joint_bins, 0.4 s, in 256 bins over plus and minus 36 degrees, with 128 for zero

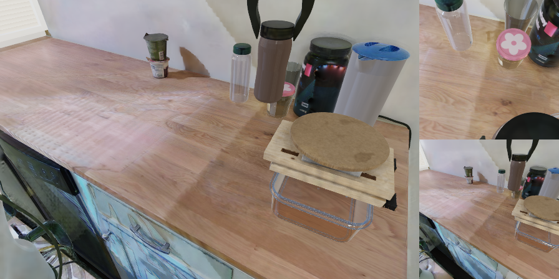R joints -24 -13 -1 -113 12 116 4, 527 -200 324, 32 7 -94, 22 -98 0, 64. Camera 1 -349 468, 68 40 -62, 49 -87 -1

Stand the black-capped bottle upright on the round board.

83 115 129 126 131 117 119 133
